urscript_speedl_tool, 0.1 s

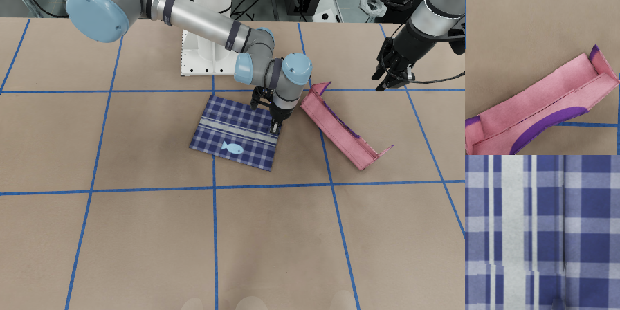R 188 785 465, 0 100 0, 29 0 96, 11. L 419 512 457, 0 100 0, 4 0 -100, 37. Camera 809, 5 91 41, 100 -5 0

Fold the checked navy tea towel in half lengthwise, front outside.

speedl(in_tool([0.000, -0.006, -0.156, 0.01, 0.01, -0.16]), a=5) # right
rq_move(255) # right
speedl(in_tool([0.000, 0.000, 0.000, 0.00, 0.00, 0.00]), a=5) # left
rq_move(149) # left
